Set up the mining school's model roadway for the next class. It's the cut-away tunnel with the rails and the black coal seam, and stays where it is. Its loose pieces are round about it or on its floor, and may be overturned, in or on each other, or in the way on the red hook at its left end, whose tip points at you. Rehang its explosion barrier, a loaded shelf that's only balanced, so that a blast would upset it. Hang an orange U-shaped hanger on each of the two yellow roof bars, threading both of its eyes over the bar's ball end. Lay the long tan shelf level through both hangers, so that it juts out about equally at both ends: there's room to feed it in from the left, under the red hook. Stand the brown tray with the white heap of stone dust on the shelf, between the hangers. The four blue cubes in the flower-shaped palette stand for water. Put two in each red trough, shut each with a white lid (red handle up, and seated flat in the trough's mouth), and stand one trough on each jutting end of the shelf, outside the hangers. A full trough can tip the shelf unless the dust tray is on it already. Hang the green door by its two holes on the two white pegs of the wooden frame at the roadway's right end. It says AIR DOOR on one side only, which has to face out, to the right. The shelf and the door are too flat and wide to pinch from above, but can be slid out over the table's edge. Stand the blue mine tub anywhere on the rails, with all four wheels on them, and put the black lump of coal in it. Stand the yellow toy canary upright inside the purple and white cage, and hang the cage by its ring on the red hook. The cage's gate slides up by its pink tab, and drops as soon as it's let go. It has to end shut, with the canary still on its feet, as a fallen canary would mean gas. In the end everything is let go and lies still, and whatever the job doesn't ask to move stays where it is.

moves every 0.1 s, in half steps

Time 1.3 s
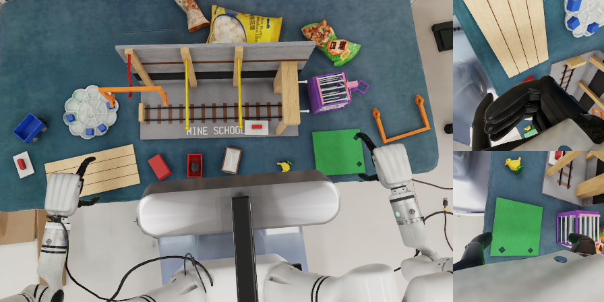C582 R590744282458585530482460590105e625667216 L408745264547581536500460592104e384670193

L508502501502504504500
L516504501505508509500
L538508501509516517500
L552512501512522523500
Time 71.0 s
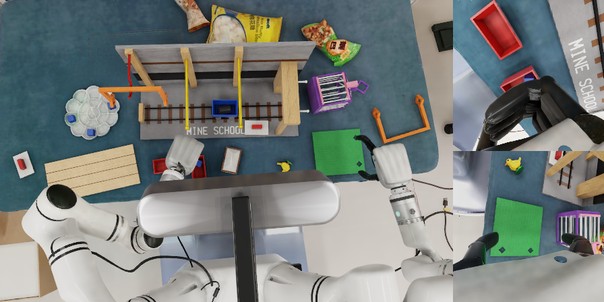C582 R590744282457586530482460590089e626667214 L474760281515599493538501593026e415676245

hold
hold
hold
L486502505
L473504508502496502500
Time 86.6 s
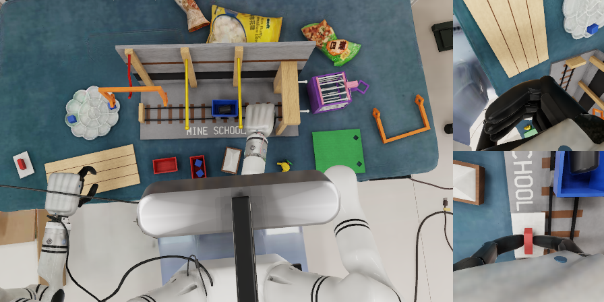C582 R521771309500600499501501600010e563702255 L408746264547581535499460592026e385670200

R502436502e505460531
R500458504e500470524
R502486502
hold
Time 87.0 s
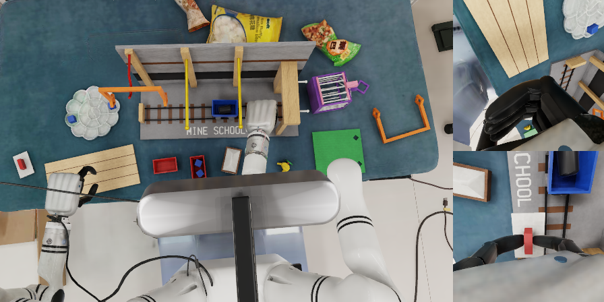C582 R521763309500600500501500600010e563697259 L408746264547581535499460592026e385670200

hold
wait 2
R495500493502494500494
R487502487502488500494
R478502478504476502494
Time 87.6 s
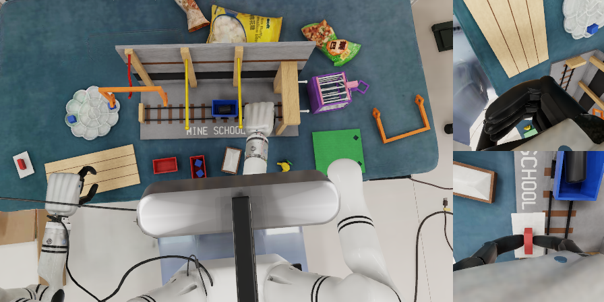C582 R519763307500600501494499600010e565697259 L408746264547581535499460592026e385670200

R472502471508466505494
R469502471510460505494
R466502473509456507494e539476510
R464500477509452507494e541468512
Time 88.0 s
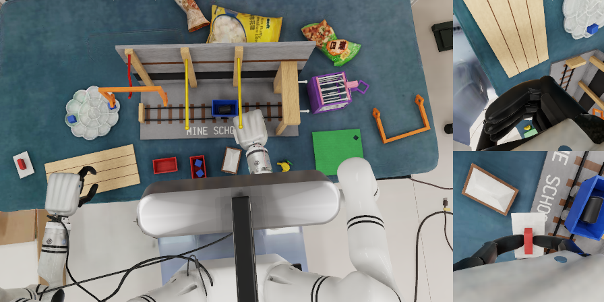C582 R512764301493600506466492594010e572695259 L408746264547581535499460592026e385670200

R468498481510452505494
R466498479507452507494
R464498477508452505494
R464498475506452503494
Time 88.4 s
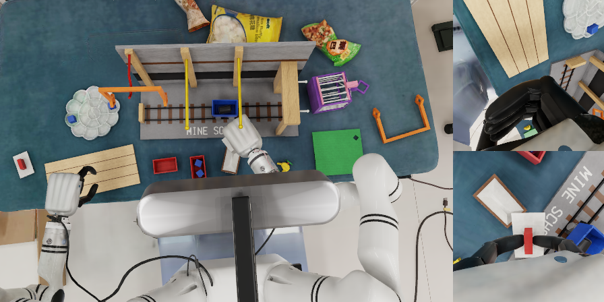C582 R504763296486599508437485576010e580688261 L408746264547581535499460592027e385670200

R462498474506452503494
R462498474506450499494
R460498472504450496494
R458494472502450496494
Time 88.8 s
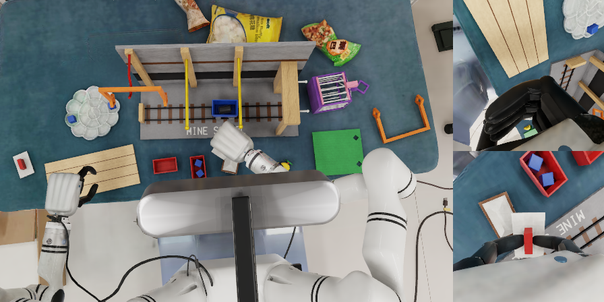C582 R496762291483598504415483550010e582681263 L408746264547581535499460592027e385670200

R458494472503450494494
R459494470505450490494
R457496470505450488494
R455502468505452486494
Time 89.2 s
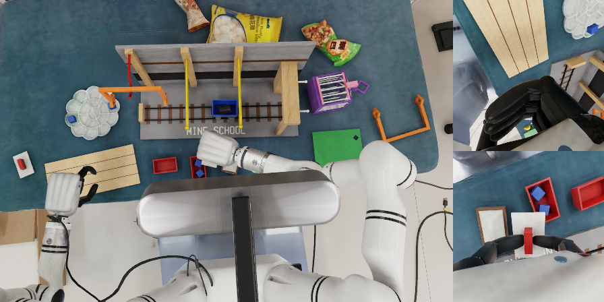C582 R487761285487599499403488519010e577673267 L408746264547581535499460592027e385670200

R455506468505456484494
R457514466505460484494
R459520466505462484494
R472520473505472488494
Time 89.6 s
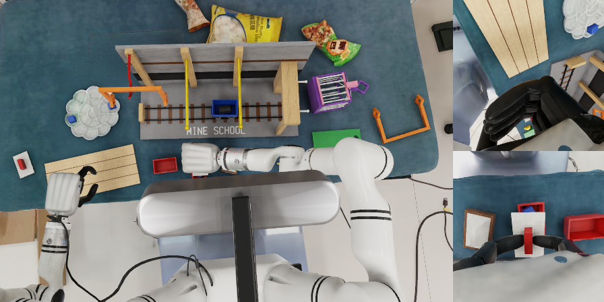C582 R478764278497600499400497493010e564668270 L408746264547581535499460592027e385670200

R482514482505480492494
R493508489502490496494
R494502495
hold
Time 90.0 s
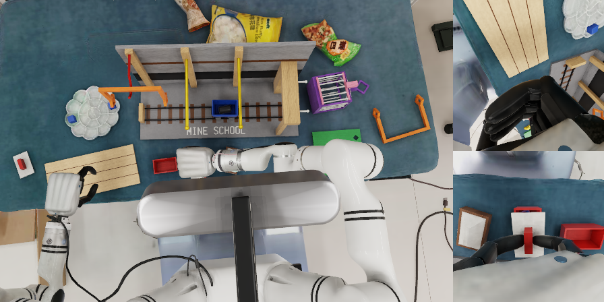C582 R476765276500600500401500486010e560667270 L408746264547581535499460592027e385670200

hold
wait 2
R502510500
R502516498500502500494
R504516496
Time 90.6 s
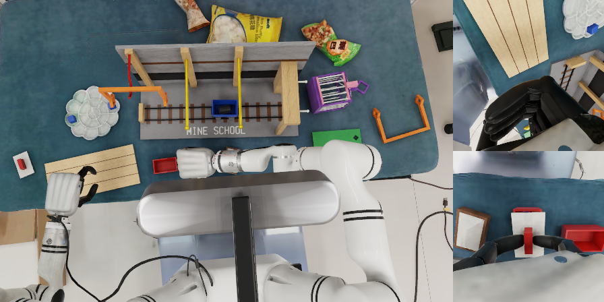C582 R477767276500600501401500486010e560669269 L408746264547581535499460592027e385670200

R502514498
R502514500
R502510498
R502510498
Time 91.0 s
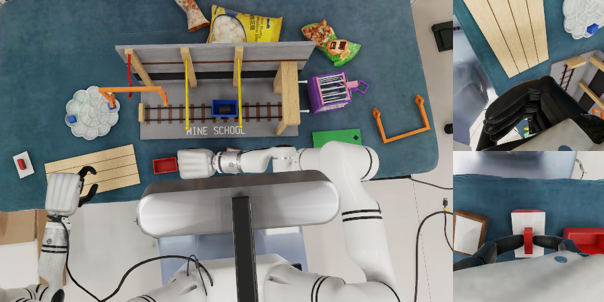C582 R476769276500600501401500487010e559671269 L408746264547581535499460592027e385670200

R502512500
R504510498
R502504498
hold
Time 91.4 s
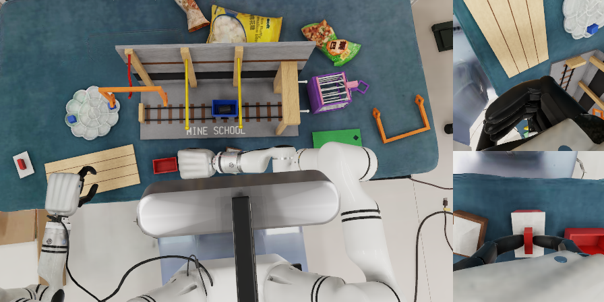C582 R477770276500600501401500487010e559672269 L408746264547581535499460592027e385670200

hold
R502502500500502498529
R502502500500502498529
R502502500498502500517
R500500500500500500505
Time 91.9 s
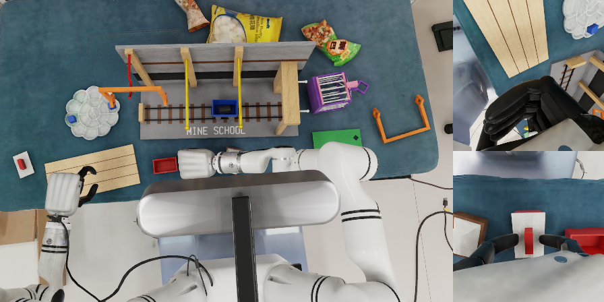C582 R477770276500600500401500488028e559672269 L408746264547581535499460592027e385670200

hold
hold
hold
R500488502
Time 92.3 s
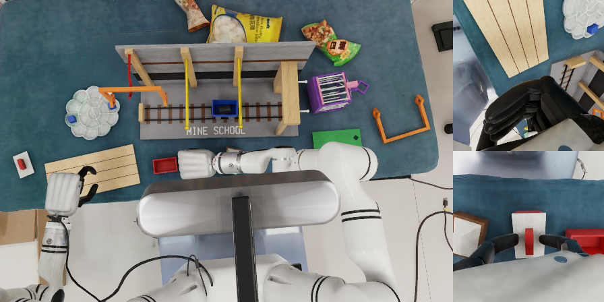C582 R477770276501600501401501487028e559671269 L408746264547581535499460592027e385670200

R500476502
R496456504
R496446502
R498452504
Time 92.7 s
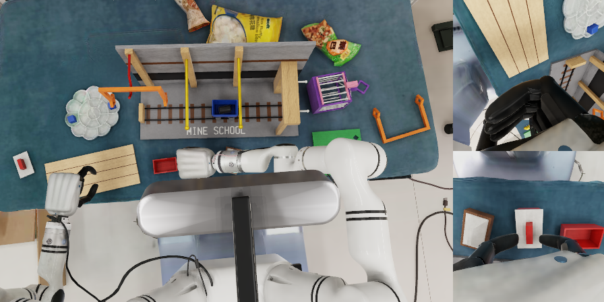C582 R477762276501600501401501487028e561665270 L408746264547581535499460592027e385670200

R500466504
R498484502
R496494500
hold
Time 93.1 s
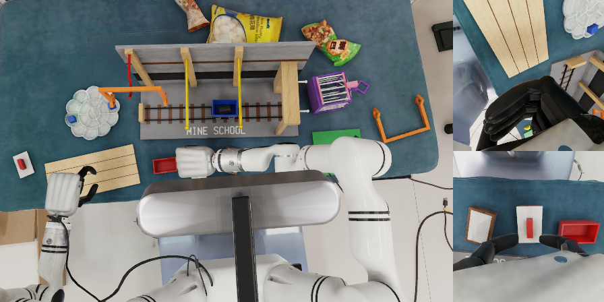C582 R477759276501600501401501487028e562662270 L408746264547581535499460592027e385670201

hold
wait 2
R512498501500504502500 L499506512498498502500
R528498501500510504500 L500512526496496504500
R554496505497520508500 L501522554493490505500
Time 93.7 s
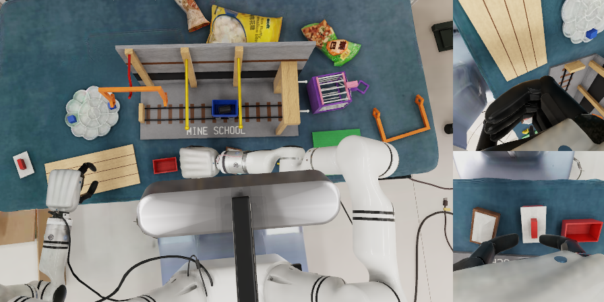C582 R481759276498600502400499491028e567663269 L407748268544583535498462592027e385670203

R570492506497526510500 L499530574489486507500
R592488508495534514500 L502534591485484507500
R604484507494540518500 L501536599483482509500
R618486509496542518500 L503534597483482507500
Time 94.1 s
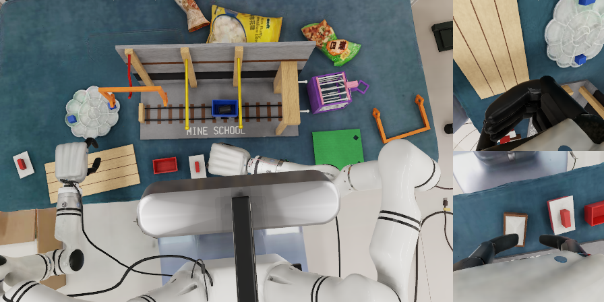C582 R499756277488599502402488514028e587666264 L406755286533589531488471595027e388671214

R620488507494542518500 L506530591485484507500
R608488508497538516500 L504526587485484507500
R592490506499532512500 L504524585483484507500
R564492504499522508500 L503520581484486505500
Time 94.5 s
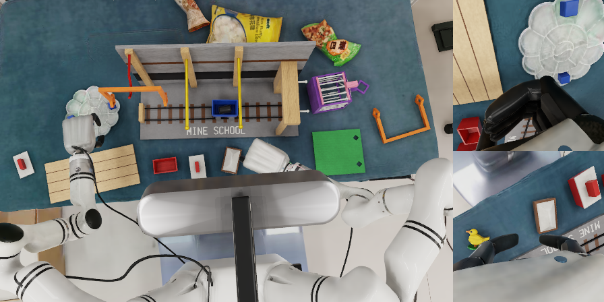C582 R519753279479598504410479538028e603668255 L405760303524594524477482596027e395671228

R544496502499514506500 L505516579484486505500
R520498500500508504500e520506482 L503514575482486504500
R510500499 L507512573482488502500
L506510563484488503500
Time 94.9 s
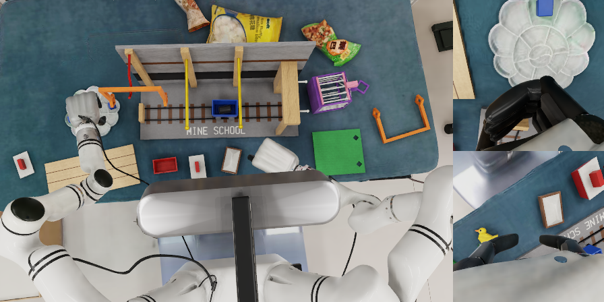C582 R523753279477597505412477543028e607669251 L403764318517598513468493594027e404669239

L509510555484488503500
L513516537488492501500
L516520524492496497500
L509518507
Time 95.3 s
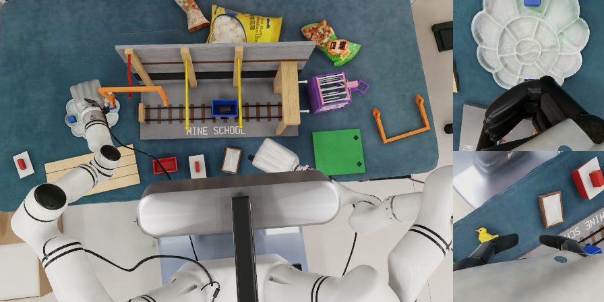C582 R523753279477597505412477543029e607669251 L404766324516598507463500593027e412670245

L506506503
hold
hold
L506520501
L508536501
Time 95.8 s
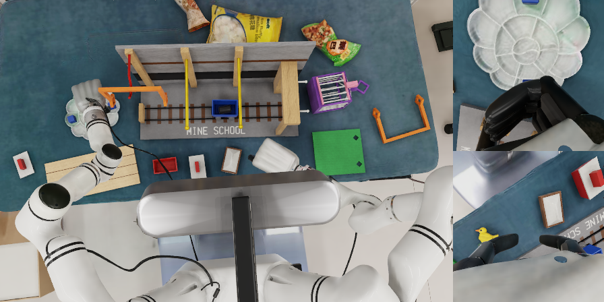C582 R523753279477597505412477543029e607669251 L405768325516598507463500593027e413672246

L512542499
L508534499
L506526499
L504522498
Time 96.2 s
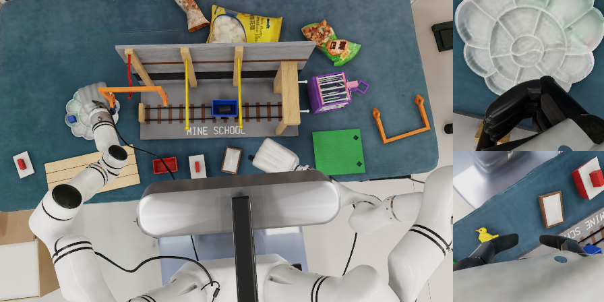C582 R523753279477597505412477543029e607669251 L406775326516598506463500593027e416678246

L502512498
L500506498
L498502498500502502470
L500502498500502500470
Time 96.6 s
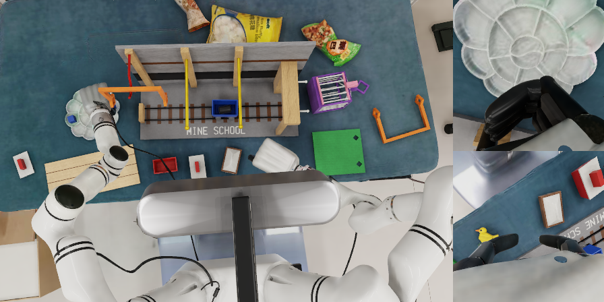C582 R523753279477597505412477543029e607669251 L407776325516599506464500593019e417679245

L500502498500500500486
L500500498500500500486
L500500500500500500486
L500486500
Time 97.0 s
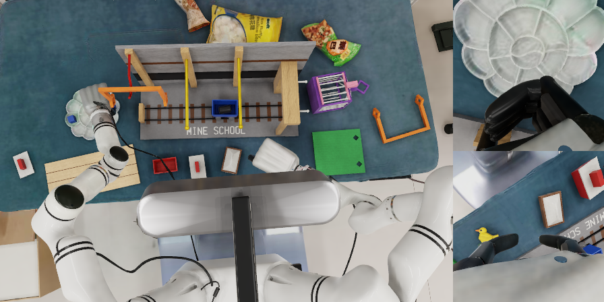C582 R523753279477597505412477543029e607669251 L407776325516598506464500593019e417679245

L500472500
L498476504
L495484508
L500494504
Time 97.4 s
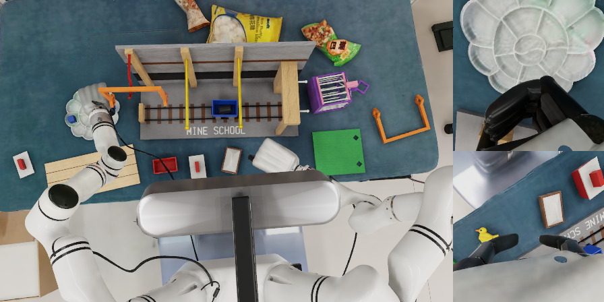C582 R523753279477597505412477543029e607669251 L407773325516598505464501593019e415676246

L498494504
L497494506
L500494504
L500496504
hold
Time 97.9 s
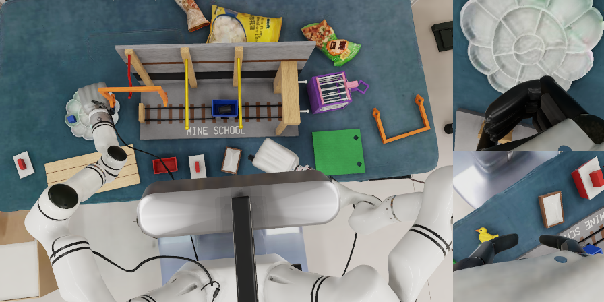C582 R523753279477597505412477543029e607669251 L407773325516598506464500593019e415676246

hold
hold
hold
R514498501500504502500 L502488500
R530496503500510504500 L502476498
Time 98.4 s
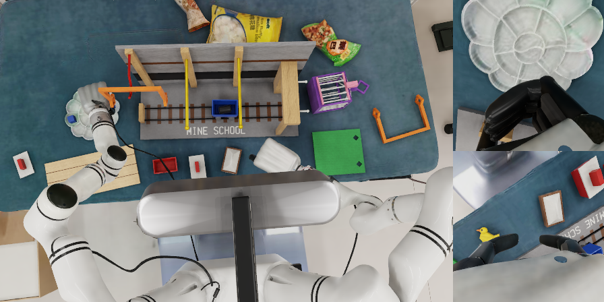C582 R525752279476597505414476544029e609669249 L407771325516598506464501593019e414675246

R566492504499524510500 L497468492502504500490
R592490504499532514500 L493468483502506498490
R614488504499538516500 L492480459502514496490
R622484505499542516500 L494486439502520496490
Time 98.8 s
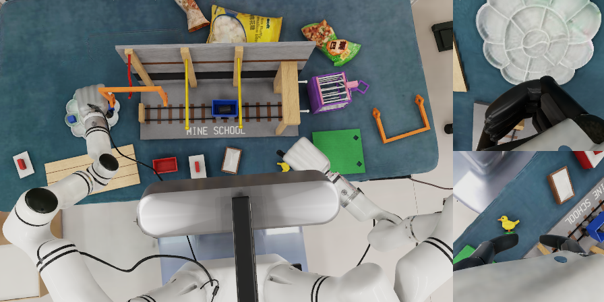C582 R544750280468594511429469563029e617669239 L408766320519598506472500596019e407669242

R628486506499544516500 L502494416502524498490
R626484505498544518500 L513496407502524498490
R626484505498542518500 L535498403502526500490
R628484506500542518500 L551496406502528502490
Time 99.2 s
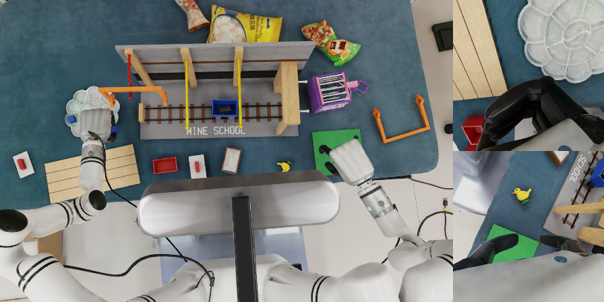C582 R570746281459589520457462582029e623668226 L415765301521598504491498600019e397667232

R618486507501540514500 L572494416500530502490
R606486506499538512500 L583492423500532502490
R576488505499526510500 L593490432500532502490
R552494505499516506500 L590494434498530502490
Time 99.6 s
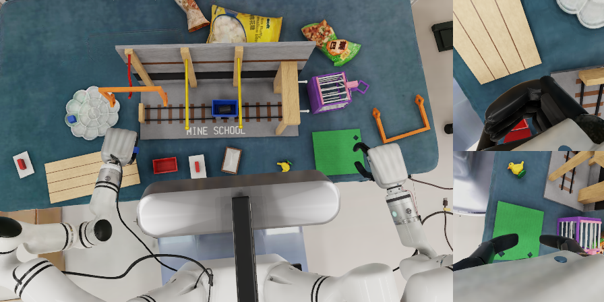C582 R588744282457586528480460589029e625667219 L432763286519598499515498599019e395667229

R524496504502508502500 L583502445498530502490
R510498501 L579508453498528502490
L559516465498524502490
L547524474498520500490
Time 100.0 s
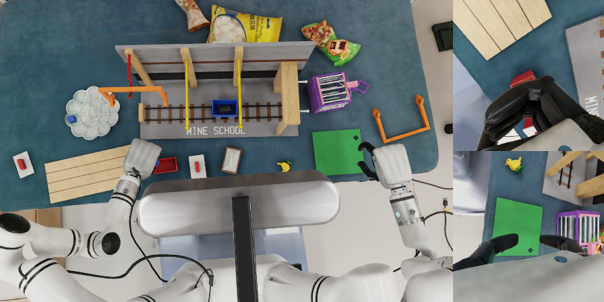C582 R590744282458585530482460590029e625667219 L446765278517598495533499594019e397670231

L521530486500512500490
L509532493
L501528494
L503522492
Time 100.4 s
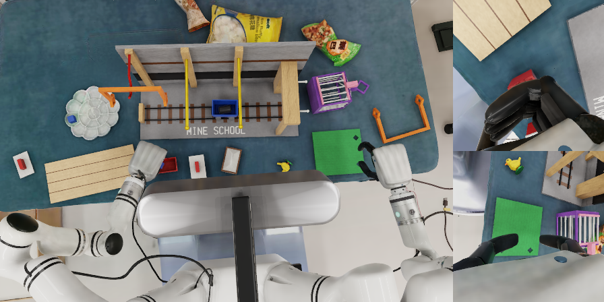C582 R590744282458585530482459590029e625667219 L448770278516599495537499593019e398674231

L503512494
L501506494
L500504496
L500504496
L501504494
L501504494
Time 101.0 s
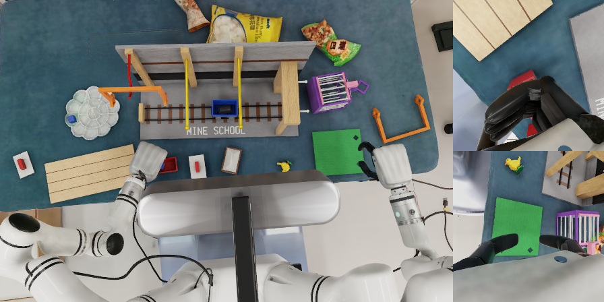C582 R590744282458585530482459590029e625667219 L448771277516598495537499593019e398675231

L500502496
hold
hold
L500500498498500500518
L500500498498500500518
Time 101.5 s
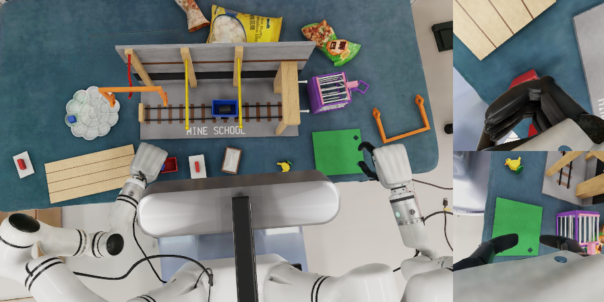C582 R590744282458585530482459590029e625667219 L448771277517598494537500593022e398675231

L498500502500500502514
hold
hold
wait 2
L498488502
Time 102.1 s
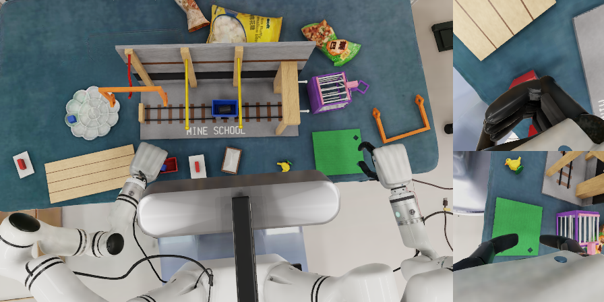C582 R590744282458585530482459590029e625667219 L448771277516598493537500593026e398674231

L498478504502500498500
L491460505
L489446505
L489452507
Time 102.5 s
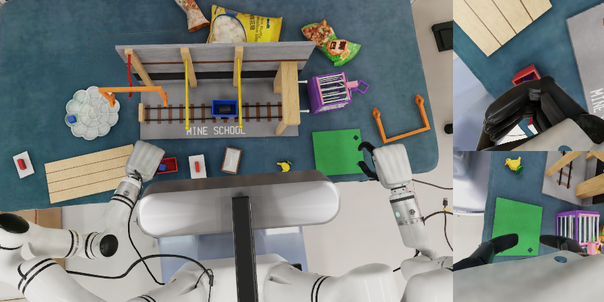C582 R590744282458585530482459590029e625667219 L447763277517598494537499593026e396668231

L491466507
L496484504
L500496502
hold
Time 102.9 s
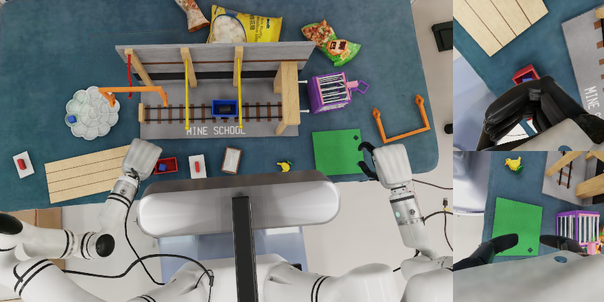C582 R590744282458585530482459590029e625667219 L446760278517598495537499593026e396664231

hold
L489502507500498502500
L477502512500494502500
L451504526500486504500
L430506536500482504500
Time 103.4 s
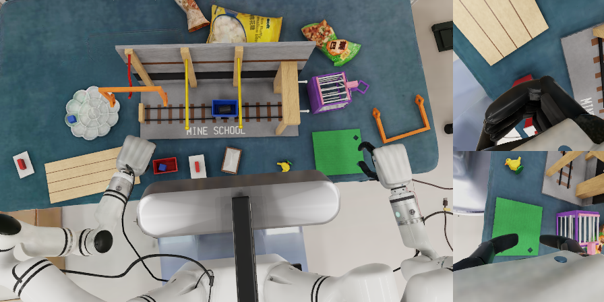C582 R590744282458585530482459590029e625667219 L440761281516599495531500595026e395663231

L409508546499478506500
L397510551497474508500
L393508552497472508500
L395506553499474508500
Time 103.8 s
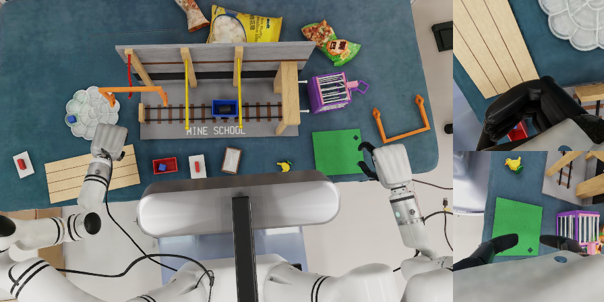C582 R590744282458585530482459590029e625667219 L419763291512599496512502599026e395660231

L395506553501474508500
L397504555499472508500
L401504555499472508500
L405504556501472508500
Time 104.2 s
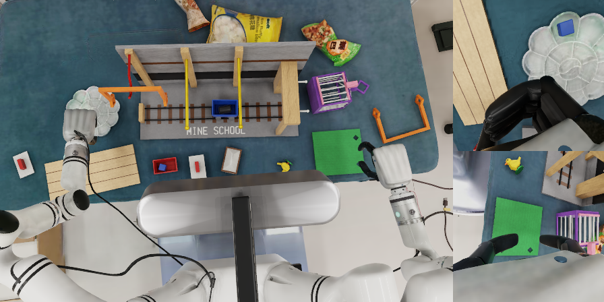C582 R590744282458585530482459590029e625667219 L396763303505600498492502600026e397660233

L407506552501472506500
L411506550499472506500
L428506540499476506500
L445506531502478504500
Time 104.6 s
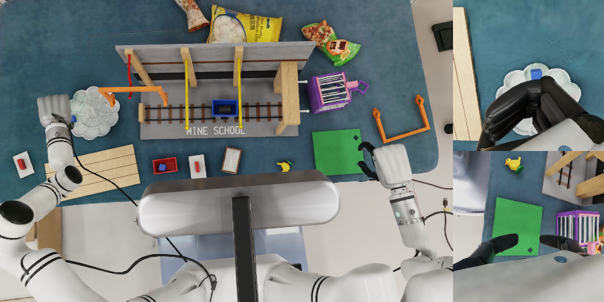C582 R590744282458585530482459590029e625667219 L379764312501600500473500596026e401664237

L470520515500486502500
L489526507500494500500
L502522500
L500510496
